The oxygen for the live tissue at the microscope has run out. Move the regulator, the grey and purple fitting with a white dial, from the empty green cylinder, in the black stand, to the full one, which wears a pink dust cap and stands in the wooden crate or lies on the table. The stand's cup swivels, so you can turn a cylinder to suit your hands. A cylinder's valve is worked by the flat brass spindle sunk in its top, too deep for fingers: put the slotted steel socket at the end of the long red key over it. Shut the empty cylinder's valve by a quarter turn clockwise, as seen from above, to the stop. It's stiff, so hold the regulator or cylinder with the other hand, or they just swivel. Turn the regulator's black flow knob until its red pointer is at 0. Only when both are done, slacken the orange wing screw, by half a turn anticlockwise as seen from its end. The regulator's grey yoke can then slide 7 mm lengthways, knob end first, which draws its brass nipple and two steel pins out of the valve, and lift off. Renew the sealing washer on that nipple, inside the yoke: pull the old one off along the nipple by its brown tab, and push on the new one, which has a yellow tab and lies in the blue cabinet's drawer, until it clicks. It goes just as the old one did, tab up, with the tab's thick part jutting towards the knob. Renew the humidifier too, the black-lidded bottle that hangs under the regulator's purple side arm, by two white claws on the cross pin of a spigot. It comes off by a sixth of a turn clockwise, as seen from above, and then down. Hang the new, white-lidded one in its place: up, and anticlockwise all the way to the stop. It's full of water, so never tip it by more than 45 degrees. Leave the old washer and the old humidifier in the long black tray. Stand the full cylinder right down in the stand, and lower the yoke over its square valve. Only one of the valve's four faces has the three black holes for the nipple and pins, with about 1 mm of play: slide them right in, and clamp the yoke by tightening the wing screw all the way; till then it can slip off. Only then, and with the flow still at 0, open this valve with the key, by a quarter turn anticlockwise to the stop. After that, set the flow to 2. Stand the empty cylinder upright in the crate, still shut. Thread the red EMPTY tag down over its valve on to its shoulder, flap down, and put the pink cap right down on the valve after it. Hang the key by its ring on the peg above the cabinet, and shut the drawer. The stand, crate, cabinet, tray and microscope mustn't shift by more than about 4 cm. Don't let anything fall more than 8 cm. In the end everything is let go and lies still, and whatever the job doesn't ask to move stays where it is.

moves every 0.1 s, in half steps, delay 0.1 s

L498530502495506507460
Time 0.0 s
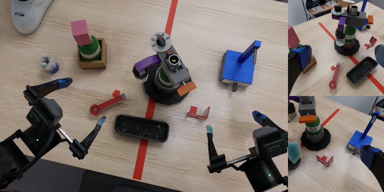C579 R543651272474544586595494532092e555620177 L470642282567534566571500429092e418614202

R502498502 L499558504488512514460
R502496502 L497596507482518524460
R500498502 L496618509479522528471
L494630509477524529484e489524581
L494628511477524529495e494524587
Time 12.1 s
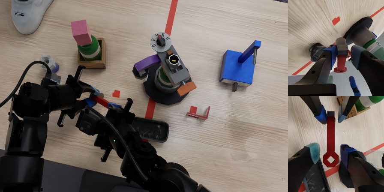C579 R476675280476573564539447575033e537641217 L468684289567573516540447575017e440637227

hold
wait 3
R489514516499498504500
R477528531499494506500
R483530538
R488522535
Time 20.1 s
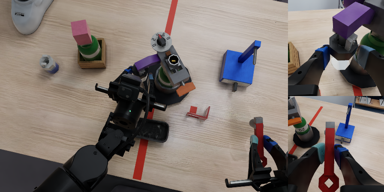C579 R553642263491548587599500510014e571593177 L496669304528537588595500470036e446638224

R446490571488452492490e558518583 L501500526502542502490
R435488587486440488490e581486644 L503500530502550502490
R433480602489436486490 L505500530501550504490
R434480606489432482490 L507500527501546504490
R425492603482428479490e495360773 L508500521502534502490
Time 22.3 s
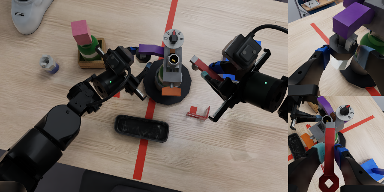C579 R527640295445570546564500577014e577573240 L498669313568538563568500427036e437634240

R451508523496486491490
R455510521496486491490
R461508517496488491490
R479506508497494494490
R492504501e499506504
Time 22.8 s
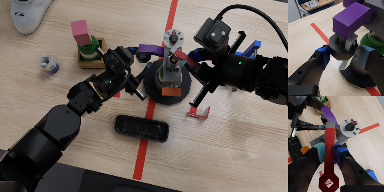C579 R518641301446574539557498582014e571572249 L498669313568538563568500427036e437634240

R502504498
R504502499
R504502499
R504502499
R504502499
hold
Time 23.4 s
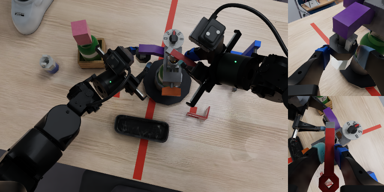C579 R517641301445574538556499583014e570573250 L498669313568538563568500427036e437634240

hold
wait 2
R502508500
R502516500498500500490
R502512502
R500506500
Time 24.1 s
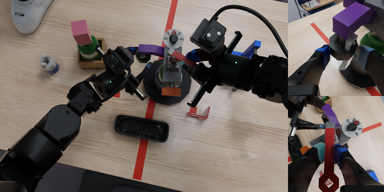C579 R518643301446575538557499582014e570573250 L498669313568538563568500427036e437634240

hold
hold
hold
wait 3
R498506500
R498512500
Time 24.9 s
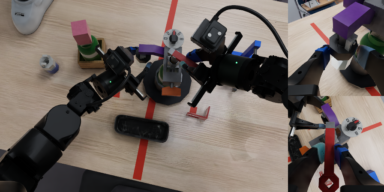C579 R518644301446575538557499582014e570574250 L498669313568538563568500427036e437634240

R498514498
R498514498
R500514500
R500514502
R500508502
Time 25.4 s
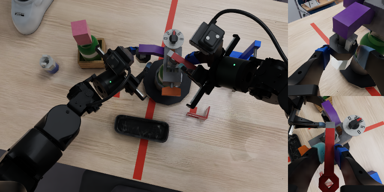C579 R517646301445575538557500583014e570576251 L498669313568538563568500426036e437634240

R500504500
R500502500
hold
R500508500
R500514500
R498510498500512502490 L499500496502494500490
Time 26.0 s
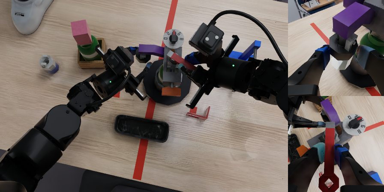C579 R517648301445575538557500582014e570577252 L498669313568538563568500426036e437635240

R497504496500524502490 L497500492500488500490
R497502494498534500490 L496500489500482500490
R499502492498540498490 L495500487500478500490
R500500490500542498490 L497500484500476498490
R500502490498526500490 L498500488498486498490
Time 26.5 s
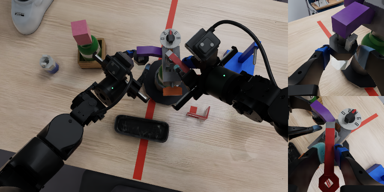C579 R516648300456574550574498567014e571578250 L497669312559537572577501436036e437635236

R503502493498510502490 L501502494
hold
R504502501
R504502501
R504502499
hold
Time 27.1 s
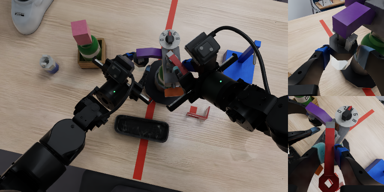C579 R516648299459574554578498562014e573581249 L496669311556537574579500439036e438636234

hold
hold
R504496497501508496490
R504496497501508496490
R502496500
R502498502
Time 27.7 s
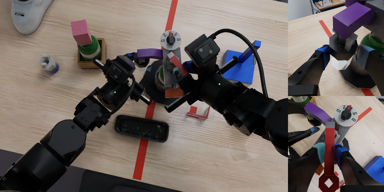C579 R516648299462574555581498559014e574581248 L497669311557537574579500439036e438636234

R502498502
hold
R502498502
hold
R502492502
R502484500
R500478500
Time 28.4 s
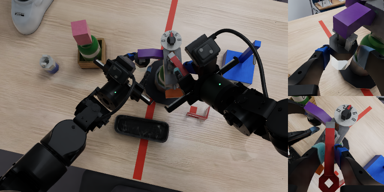C579 R516648298463575554581498559014e574581248 L497668310557537573579500439036e439636234

R498470502 L496500501
R495458505505498503490 L492500503
R494448509507498505490 L489500508500494502490
R498452500512498508490 L486502511500492502490
R511474482510498508490 L491496508
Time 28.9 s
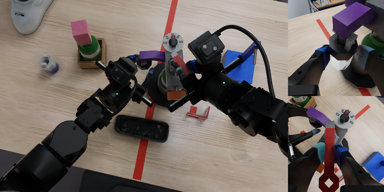C579 R517643298464576555582498558014e577580244 L498669309557538573579499438036e439636234

R520492464506500509490 L493496507
R523492459506502509490 L495496507
R518490464506500509490 L495496505
R515490471505500507490 L496498503
R506492487505498505490e505490485
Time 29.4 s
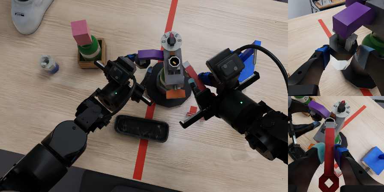C579 R523641290462571559583499555014e582580234 L497669310556538573579500439036e439636234

R495494495e498488500
R492494499
R490492500
R489496498
R489496498
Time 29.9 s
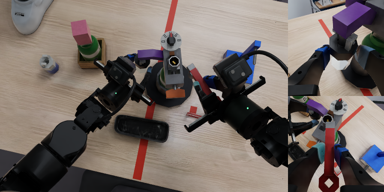C579 R525640289462570561584499554014e583579232 L497669310556538574580500439036e439636234

R491498498
R496498499
hold
hold
hold
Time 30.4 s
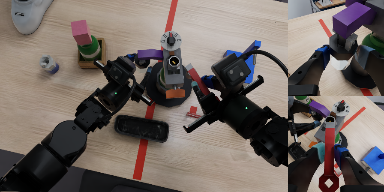C579 R524640289460569560583500556014e583579232 L497669310556538574580500439036e439636234

hold
R490502512498498498490
R480504524495498497490
R472506536495498493490
R468508538494496491490
R472508534495496493490
R477508529495496495490
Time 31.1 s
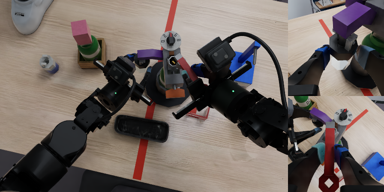C579 R518640296461572557582499558014e578578241 L497669310556538574580500440036e439636234

R489508516
R497506505
R500506500
hold
hold
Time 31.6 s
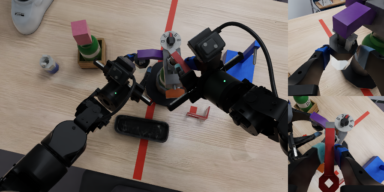C579 R516641298461574555581498559014e576579244 L497669310556538574580500440036e439636234

R502502502
hold
hold
hold
R500510502
R500520502502502498490
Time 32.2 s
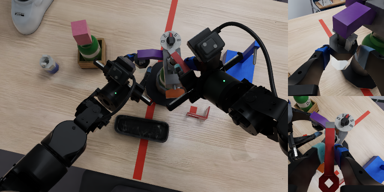C579 R516641298461574555581499559014e576580245 L497669310556538574580500440036e439636234

R498516502
R498508498
hold
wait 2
R500506500
R500512500
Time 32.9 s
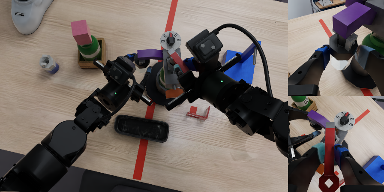C579 R516643299462574556581498558014e576581246 L497669310556538574580500440036e439636234

R502518498
R502518498
R501520496
R503524493
R504524489495498495490
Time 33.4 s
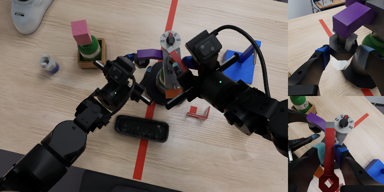C579 R515644300461571558581497558014e575581247 L497669310556538574580500440036e439636234

R506524489493500495490
R508522486491500496490
R508522486489502494490
R510522486489502494490
R508522486489502494490
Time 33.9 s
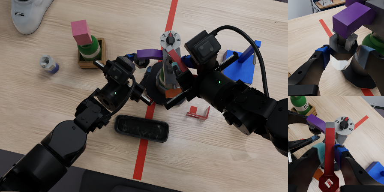C579 R515644301460570559581496559014e574581248 L497669310556538574580500440036e439636234

R508522486489502496490
R508522486489502496490
R510522486491502496490
R510522486491502496490
R508522486489502496490
R508522486489502494490
R510522486491502494490
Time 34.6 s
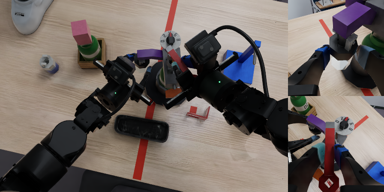C579 R515644301460570559581496559014e574581248 L497669310556538574580500440036e439636234

R507514484489502496490
R507506484489502496490
R508498486489500496490
R506492487491500498490
R502492491
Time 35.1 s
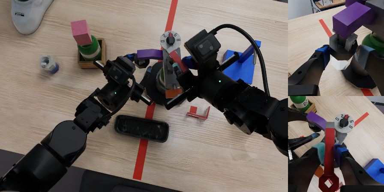C579 R515644300462573557581496559014e575580247 L497669310556538574580500440036e439636234

R501498492
R501500494
R499498496
R499498496
R499498496
hold
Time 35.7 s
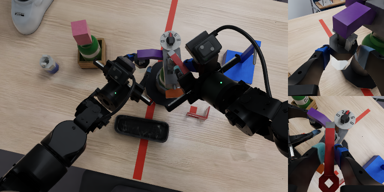C579 R516644298463575555581497559014e575580246 L497669310556538574580500440036e439636234

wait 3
R500504500498500500490
R500508502496500499490
R500514502
R503514504
R503518504
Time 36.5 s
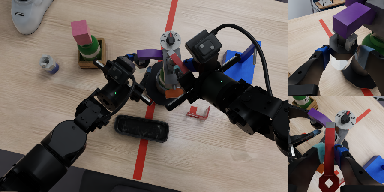C579 R516644298462575554581498559014e575580246 L497669310556538574580500440036e439636234

R502518502
R500512502
R502508502
R500504502
R502504502
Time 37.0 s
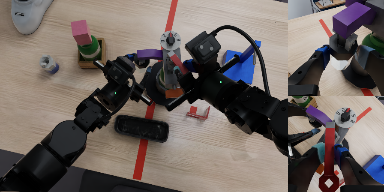C579 R516646299462575554581498559014e575581247 L497669310556538574580500440036e439636234

R500504502
R500504502
R500504502
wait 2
R500494498
R500484498502500500490
R502478498
R499476494502500502490
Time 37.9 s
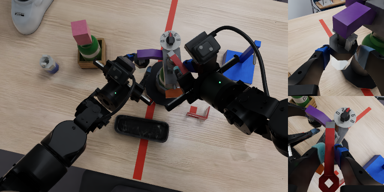C579 R516646299463575554581497558014e575581247 L497669310556538574580500440036e439636234

R497482496
R498490498
R498492498
R498492498
R498494498
R498494498
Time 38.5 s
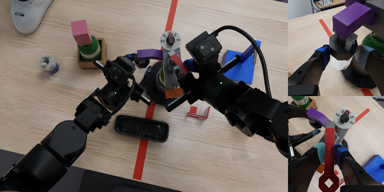C579 R516644298463575555581497558014e575580246 L497669310556538574580500440036e439636234

R498496498
R498496498
hold
hold
hold
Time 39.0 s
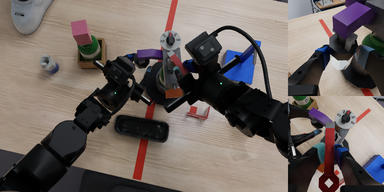C579 R516644298462575555581498559014e575580246 L497669310556538574580500440036e439636234

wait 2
R502502502498500500490
R503502504
R503504504
R505504503
R502504502
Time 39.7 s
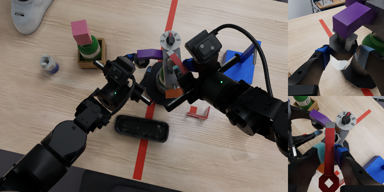C579 R515643298462575554581498559014e576580246 L497669310556538574580500440036e439636234

R502504500
R502504500
hold
R502502502498500500490
R504502499
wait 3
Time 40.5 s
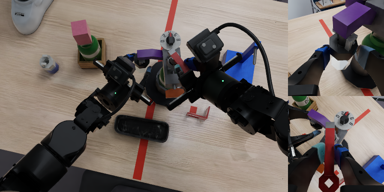C579 R516643299462575554581499559014e576580245 L497669310556538574580500440036e439636234

hold
R500506498
R498510498504500499490
R500512498
R500512500
R500512500
R500514500
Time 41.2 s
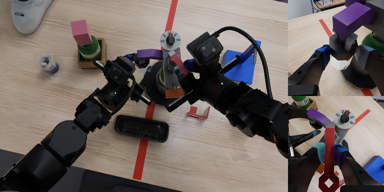C579 R516645298462574556581498558014e576581246 L497669310556538574580500440036e439636234

R500514500
R502514500
R500510500
R500506498
R500506498
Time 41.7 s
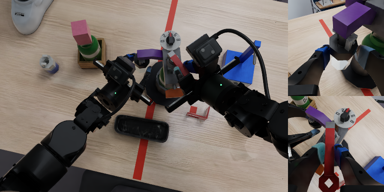C579 R516647299462573556581498558014e575581247 L497669310556538574580500440036e439636234

R502504498
R502504498
R502504498
R502504498
R502504498
R500504498
R502504498
R500504498
R502504498
R502504498
R502496498496500499490
R502486498
R502480500
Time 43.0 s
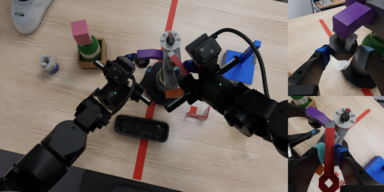C579 R516646299462574556581497559014e575581247 L497669310556538574580500440036e439636234

R500474500498500502490
R498480500
R498484500
R498488500
R498490500
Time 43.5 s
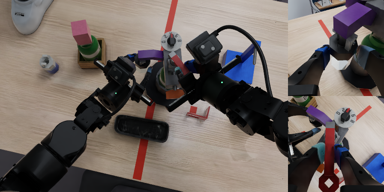C579 R517645298463576553581499558014e576581246 L497669310557537573579500439036e439636234

R496490501
R498492500
R498494500
R498496500
R498496500
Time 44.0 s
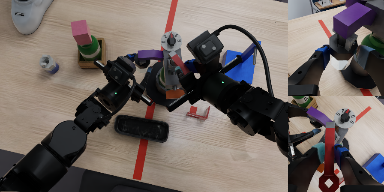C579 R516644298463576554581499558014e576581245 L497669310557537574579500439036e439636234

hold
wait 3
R500504502
R499508504499498496490
R499512504
R503516504
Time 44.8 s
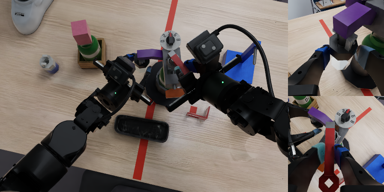C579 R516644298462575554581499559014e576580245 L497669310556537574580500440036e439636234

R502516502
R502518500
R502514500
R500510500
R500506500
